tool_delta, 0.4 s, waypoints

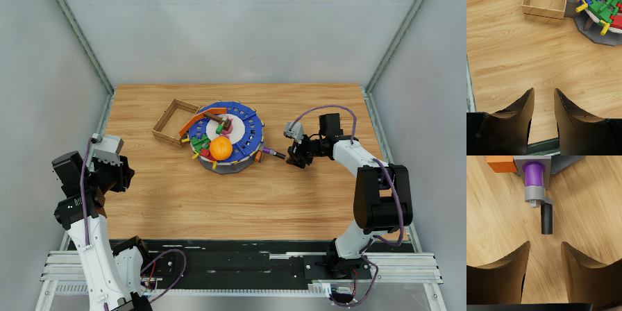R 191 871 499, -69 65 32, 40 -3 91, 42. L -325 723 372, 20 54 82, 97 1 -25, 26. Camera 941, -2 86 50, 100 2 0

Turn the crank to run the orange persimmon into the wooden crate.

R494494505503501502499 L499500500499499500501
